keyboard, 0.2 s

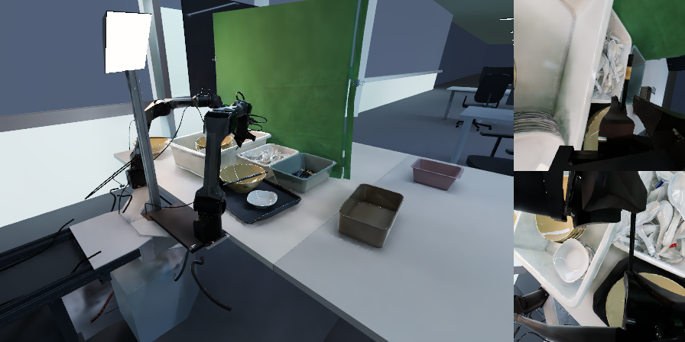R -82 381 1193, -13 87 47, 94 26 -24, 4. L -68 354 1295, 68 73 -7, 67 -66 -33, 28. Camera 572, 0 40 91, 100 -1 0

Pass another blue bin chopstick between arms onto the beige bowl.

R> x4 L> d3 f4 s1
